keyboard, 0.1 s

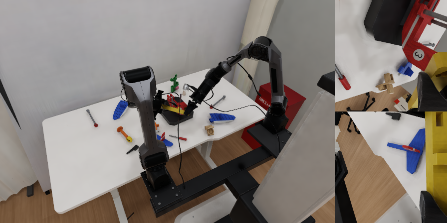R 95 699 743, -58 64 -50, 15 69 71, 14. L -10 683 766, 60 64 48, 26 -72 64, 20. Camera 840, 0 68 73, 100 0 0

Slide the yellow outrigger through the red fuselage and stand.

R> a1 x11 L> x11
